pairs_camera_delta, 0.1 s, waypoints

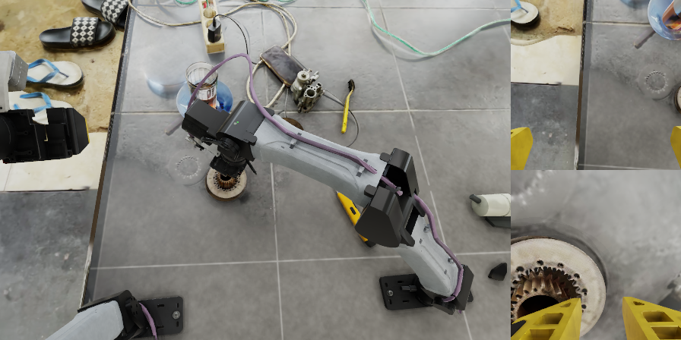R -53 -24 687, -11 13 99, 50 -85 17, 28. L -310 -50 412, -8 -13 99, 99 -9 7, 94. Camera 685, 4 -36 -93

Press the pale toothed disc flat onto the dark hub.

R: position x=+0 y=+3 z=+1 rotation rx=-0.6 ry=+0.2 rz=+0.6 grip=-3 | L: position x=+0 y=+0 z=+0
